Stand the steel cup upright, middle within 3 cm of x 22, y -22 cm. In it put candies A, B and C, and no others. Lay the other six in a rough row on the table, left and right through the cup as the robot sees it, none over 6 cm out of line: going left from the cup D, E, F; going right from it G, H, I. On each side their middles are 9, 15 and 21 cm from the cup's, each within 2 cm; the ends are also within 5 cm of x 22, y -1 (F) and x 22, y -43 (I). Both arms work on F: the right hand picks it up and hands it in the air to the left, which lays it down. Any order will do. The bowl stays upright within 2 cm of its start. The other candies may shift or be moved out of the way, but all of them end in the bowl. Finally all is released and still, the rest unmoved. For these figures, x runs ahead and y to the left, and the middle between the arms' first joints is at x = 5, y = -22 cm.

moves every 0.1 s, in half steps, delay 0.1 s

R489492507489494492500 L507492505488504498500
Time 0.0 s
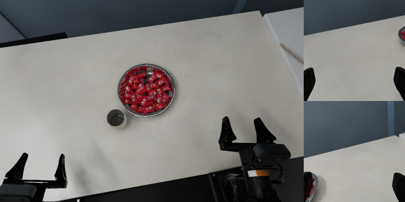C572 R564639281498515599597522499100 L417651260502524597599513495100

R478484515476486486500 L514482512478508497500
R467476522468480481500 L522474519470510496500
R462474527467476479500 L523470523468512496500
R459480531467474479500 L527474526466510497500
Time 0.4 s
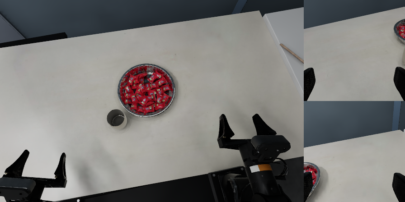C572 R562637283494525597599517502100 L419649261505533594599512491100

R457482534467472479500 L528478530464512497500
R456486538467470479500 L532484533464510497500
R454488542468468481500 L535486535466510499500
R449492545468466483500 L539490540466512499500
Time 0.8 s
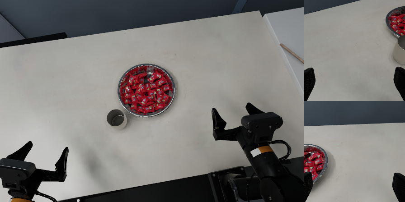C572 R554633289483546587598506516100 L424645266511552585598509481100

R447496547470464486500 L539492542465510501500
R447500549472464486500 L540496544465510503500
R442504550474460486500 L546502545465510503500
R438508552475460490500 L550508545465510503500
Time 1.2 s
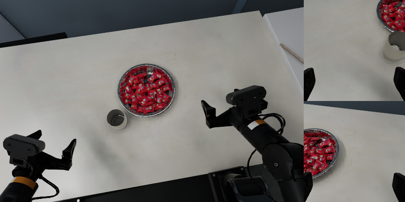C572 R547633297473562573594502533100 L430644273515567572596506474100

R436512552475458490500 L552512544465510503500
R434520551477458493500 L556518544465510505500
R432524551477456495500 L559522543465510505500
R430530551478456497500 L563530541465510507500
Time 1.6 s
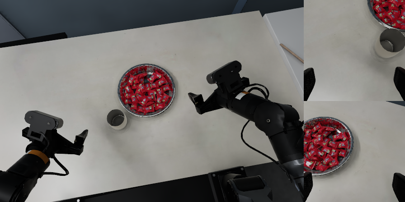C572 R537636306462574556585504553100 L438646280517581557594504467100

R430532549480454499500 L563536537465510507500
R449522531488468500500 L545524525475506505500
R450526527488468500500 L546528521477506505500
R443530530488466502500 L553534522475506507500
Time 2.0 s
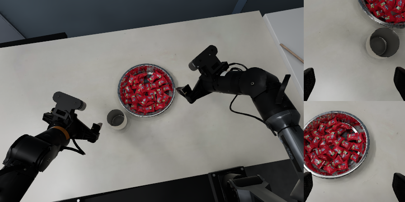C572 R528641314453579539572509569100 L447651286515590541592502461100

R452526526490470503500 L546528519479506505500
R452532524489470505500 L546534517477504507500
R451532521489470505500 L546534515479504507500
R451532521489470507500 L549536513479506507500
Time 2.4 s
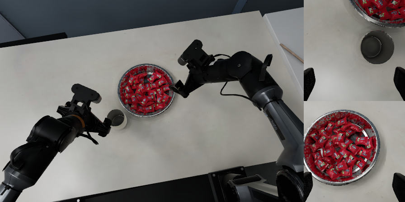C572 R521646320448581527561513578100 L454656290512595530591502458100

R464522511491478505500 L533526507485504504500
R469518506493482505500 L526522504487502504500
R471516506495482505500 L524520501487502504500
R471516506495482505500 L526520502487502504500
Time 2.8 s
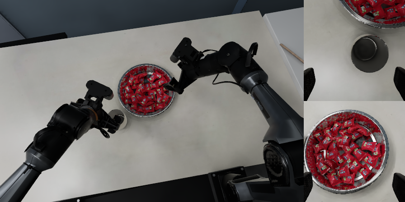C572 R516651323444581518552518584100 L459661292510597523589502455100

R475514505495484505500 L524518501490502503500
R477512503495486503500 L520516501490500503500
R478508501497488504500 L520514501492500503500
R480508501497488504500 L518514501492500503500
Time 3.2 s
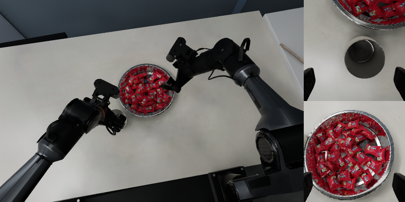C572 R514654324442581513546520586100 L461663292508598518589502454100

R480508501497490506500 L518514501492500501500
R482508501495490505500 L516512500492500501500
R484504498495492503500 L512508498
R488500496497494504500 L508504497
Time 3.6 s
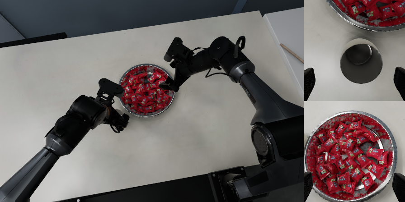C572 R512656325441580509543522588100 L463666293506599515588501453100

R491496495 L507502497
R493496495 L507502497
R491496495 L507502497
R491496495 L505502497
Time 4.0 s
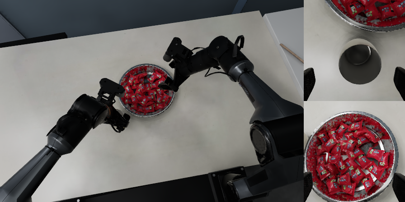C572 R511656325440580508542522588100 L464666293506599514588501453100

R494498497
R496498497
hold
hold
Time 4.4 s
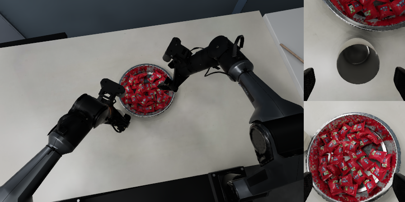C572 R511656325439579507540523589100 L464666293506599513588500453100

hold
hold
R500502500500500500460 L503520496493502503500
R500502500500500500460 L507542491487504508500
R500500500500500500460 L507556493489502507500
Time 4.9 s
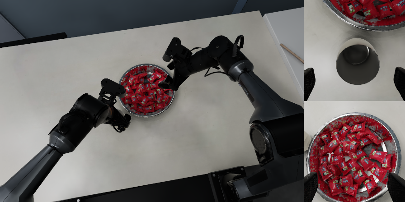C572 R510656325439579507540523589077 L465668292506599512588500453100

R500500500500500500473 L505556497493502505500
R500500500500500500486 L502548500
R500500500500500500495 L501542504
L501536504
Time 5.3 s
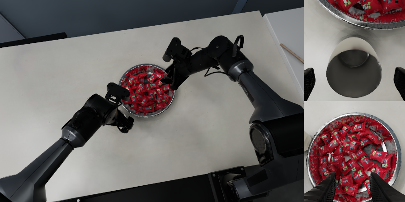C572 R510656325439579507540523589041 L466675291503600506588501452100

L501530504
L499526504
L499524504
L499524504
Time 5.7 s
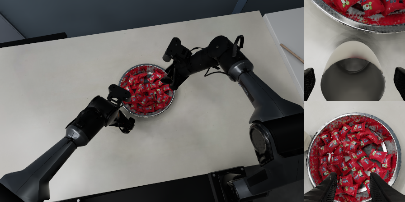C572 R510656325439579507540523589041 L466679292503600506588500452100

L497524504
L498520502
L496514501
L496508501
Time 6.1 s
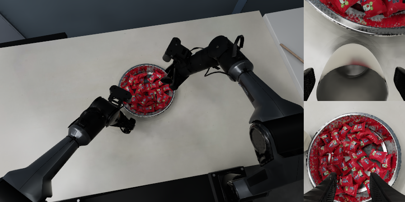C572 R510656325439579507540523589041 L466682292503600506588500452100

L496506501
L496506501
L496506501
L498504502
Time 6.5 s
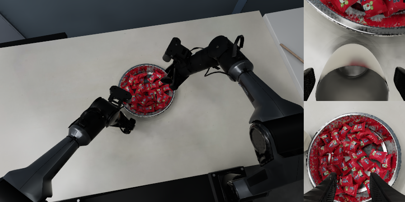C572 R510656325439579507540523589041 L466682292503600506588500452100

L498502502
hold
hold
hold
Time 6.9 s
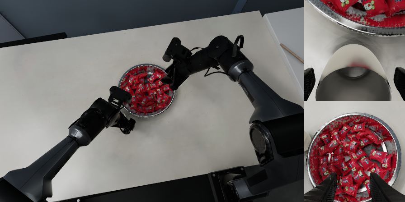C572 R510656325439579507540523589041 L466683292503600507588500452100

L500500500500500500495
L500500500500500500495
L500500500500500500490
L500500500500500500490
